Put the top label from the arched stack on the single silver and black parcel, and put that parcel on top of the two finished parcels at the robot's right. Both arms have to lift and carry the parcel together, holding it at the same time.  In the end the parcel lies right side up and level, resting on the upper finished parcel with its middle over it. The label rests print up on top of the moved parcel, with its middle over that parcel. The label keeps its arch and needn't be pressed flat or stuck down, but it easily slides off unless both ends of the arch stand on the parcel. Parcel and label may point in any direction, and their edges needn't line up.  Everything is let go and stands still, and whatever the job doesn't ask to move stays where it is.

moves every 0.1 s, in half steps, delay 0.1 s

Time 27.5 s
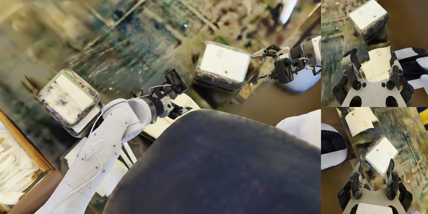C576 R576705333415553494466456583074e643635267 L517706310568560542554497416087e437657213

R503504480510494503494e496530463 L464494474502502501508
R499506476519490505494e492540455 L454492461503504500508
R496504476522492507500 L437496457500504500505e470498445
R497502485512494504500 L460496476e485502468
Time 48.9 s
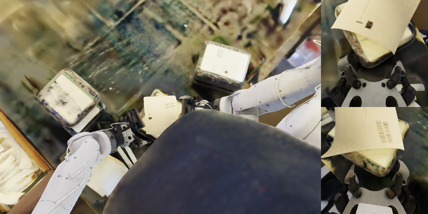C576 R516742304419559504504497600098e619645316 L488742292569562537549498413109e431655206

R488494498 L512492504501500498489
R484490498 L513490506501500498491
R484490498 L513490506501500498493
R485490496 L515490504502502497494
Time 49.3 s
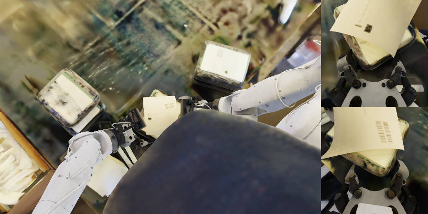C576 R516743304420560505504497600098e619645316 L488742292568563538549499413104e431655206

R485490496 L515490504502502497494
R487490494 L515490504501502496504
R487490494 L515490504
R487490494 L515490504
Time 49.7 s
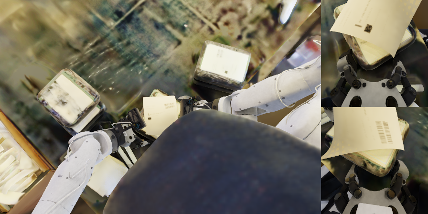C576 R516742304420560505504497600098e619645316 L488742292568563537549499413104e431655206

R488490496 L515490504
R488490496 L515490504
R487490494 L515490504
R484488495 L519488505
R482486493 L521486506
R479482494 L523482506
